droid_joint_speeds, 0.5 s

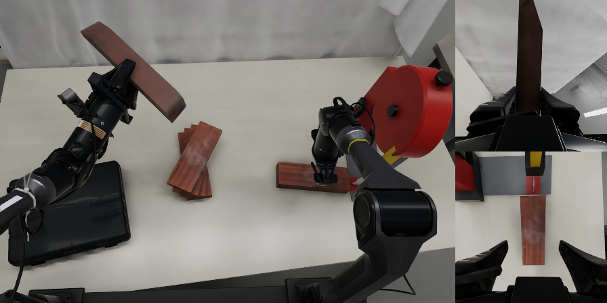R joints -1 105 -69 -13 62 101, 328 -351 110, -3 -20 -98, -99 11 1, 99. L joints -20 91 -46 9 -50 -102, 426 113 343, 87 -46 16, -11 15 98, 40. Camera -9 -7 869, 44 -11 -89, -5 -99 10

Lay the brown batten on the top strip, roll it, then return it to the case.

[0.00, 0.00, 0.00, 0.00, 0.00, 0.00, 0.01, 0.11, -0.16, 0.07, -0.08, 0.64, 0.30, 0.80]
